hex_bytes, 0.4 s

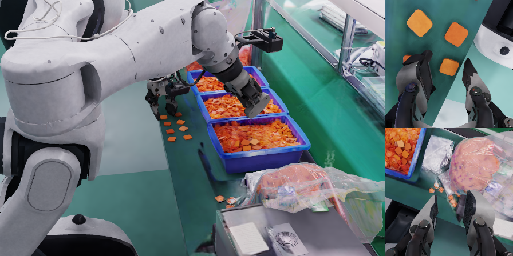R 127 487 926, 49 82 29, 51 0 -86, 36. L -93 775 1406, 16 95 -26, -86 0 -51, 37. Camera 787, 0 51 86, 100 0 0

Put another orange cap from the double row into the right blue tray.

800800800800800800B0E7DC80A7F97FD8077FBBA8
